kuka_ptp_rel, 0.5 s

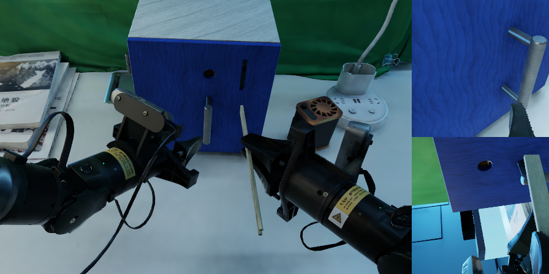R joints 40 90 -27 -1 -52 94, 318 -35 174, 76 63 -14, -15 -4 -99, 12. L joints -31 98 -38 17 -37 -7, 376 58 126, 74 -59 -34, -63 -78 -1, 34. Camera 7 41 516, 69 -3 -72, -1 -100 3

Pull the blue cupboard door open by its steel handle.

R: PTP_REL {A1 -1.65, A2 1.51, A3 -1.05, A4 -1.98, A5 -0.66, A6 1.28}
R: GRIP(0.0)
L: PTP_REL {A1 -0.30, A2 1.72, A3 -1.69, A4 -0.50, A5 -0.01, A6 0.28}
L: GRIP(33.3)
